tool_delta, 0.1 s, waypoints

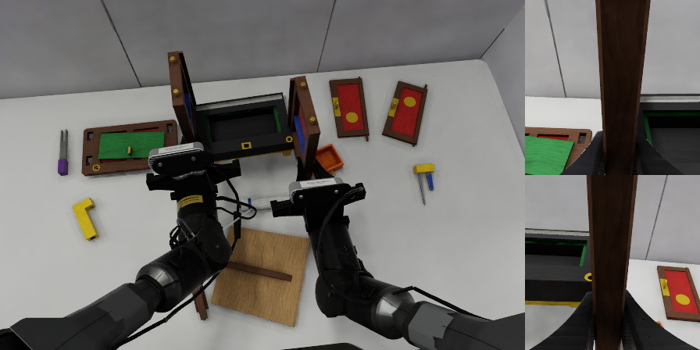R 76 596 258, -17 25 95, 98 -4 19, 16. L -115 595 296, -17 33 93, 98 1 17, 16. Camera 760, 0 93 37, 100 -1 0

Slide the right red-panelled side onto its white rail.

R504502505500502501484 L500501500500500501484
